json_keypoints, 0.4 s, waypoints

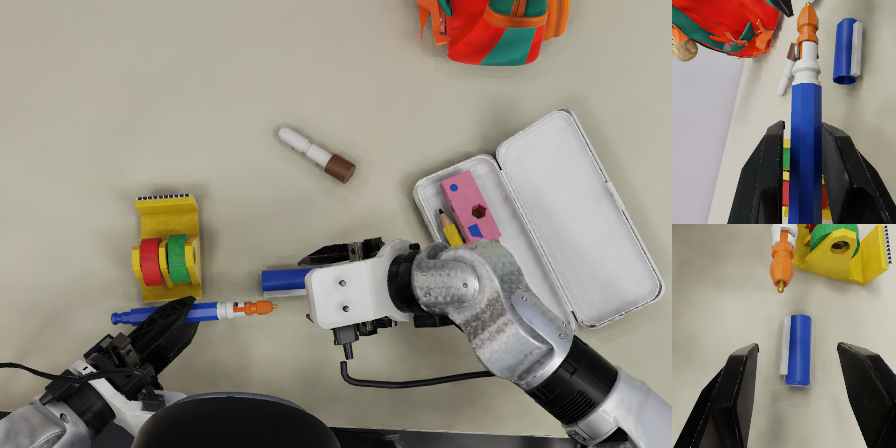R 243 -12 71, 4 77 -64, 93 21 30, 41. L 213 99 69, 74 -62 -26, -44 -16 -88, 16. Camera 60 -42 913, 28 2 -96, 6 -100 0
{"right": {"points": [238.8, -104.1, 147.5, 214.8, -18.5, 61.3, 271.9, -5.8, 79.8]}, "left": {"points": [124.4, 173.3, 100.7, 205.5, 96.3, 53.4, 221.4, 102.0, 85.2]}}

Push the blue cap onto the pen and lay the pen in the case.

{"right": {"points": [276.8, -120.4, 101.4, 232.3, -27.0, 32.7, 295.7, -18.9, 32.4]}, "left": {"points": [125.5, 173.0, 102.5, 211.1, 98.0, 63.1, 219.8, 101.3, 80.8]}}
